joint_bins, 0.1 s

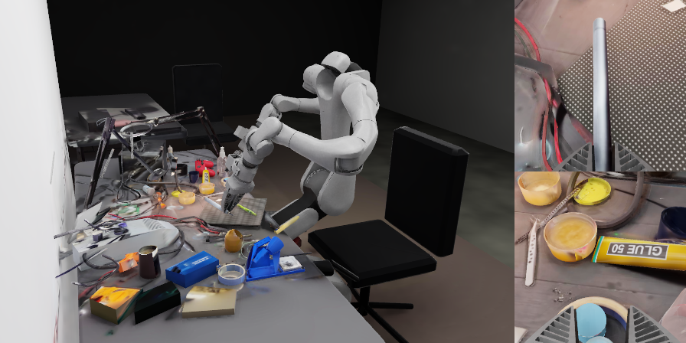R joints -144 -26 46 -148 42 -57 12, 324 -386 67, 65 9 -75, 15 -99 0, 42. L joints 42 57 51 -129 -30 68 -37, 471 63 85, 23 -43 -87, -95 -28 -11, 14. Camera 915 1625 826, -32 -88 -34, -94 34 0

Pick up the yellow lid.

158 131 114 133 133 108 107 91 128 123 128 123 111 137 146 0
